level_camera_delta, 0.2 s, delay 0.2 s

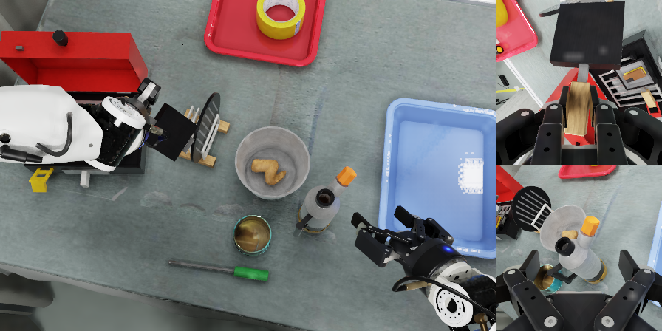R 207 823 183, -43 56 70, 89 41 21, 87. L -174 766 334, 0 87 50, -57 41 -71, 23. Camera 1052, 0 95 31, 100 0 0

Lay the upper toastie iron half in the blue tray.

R463495499487489542501 L533489482500533468477
